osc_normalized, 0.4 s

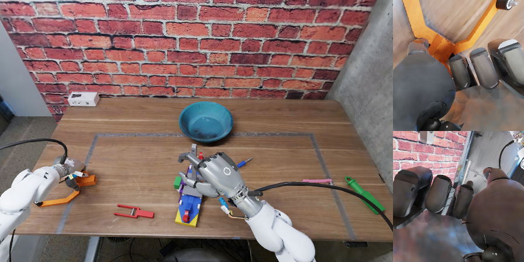R 405 57 322, 38 87 -31, -60 -3 -80, 26, tips -19 -138 247, -16 -172 247, -3 -137 150, 18 -140 143, 34 -151 127. L 514 492 29, -5 26 -96, 98 18 0, 45, tips -49 139 239, -48 192 239, -19 146 142, 0 150 131, 19 159 122. Camera 41 8 890, 66 1 -75, 2 -100 0

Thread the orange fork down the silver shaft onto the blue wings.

[0.000, 0.000, 0.000, 0.000, 0.000, 0.000, 0.41, 0.000, 0.000, 0.000, 0.000, 0.000, 0.000, 0.000, 0.000, 0.000, 0.000, 0.000, 0.000, 0.000, 0.000, 0.000, -0.001, 0.002, -0.008, -0.001, -0.006, 0.003, 0.93, 0.027, 0.058, -0.016, 0.023, -0.058, -0.013, 0.000, 0.000, 0.000, 0.000, 0.000, 0.000, 0.000, 0.000, 0.000]
